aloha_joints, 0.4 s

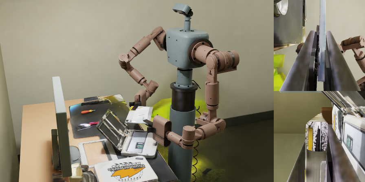R joints -35 99 -45 -89 -50 75 -147, 379 65 120, 62 79 0, 0 0 -100, 2. L joints -85 -88 69 -97 -94 93 -4, 364 240 119, 30 -95 1, 0 1 100, 3. Camera 938 1679 873, -32 -88 -34, -94 34 0
[-1.492, -1.532, 1.202, -1.695, -1.645, 1.631, -0.065, 0.04, -0.612, 1.725, -0.783, -1.549, -0.879, 1.311, -2.566, 0.03]

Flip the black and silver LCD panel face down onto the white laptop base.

[-1.535, -1.480, 1.167, -1.622, -1.676, 1.675, -0.050, 0.00, -0.624, 1.762, -0.734, -1.487, -0.862, 1.254, -2.573, 0.00]
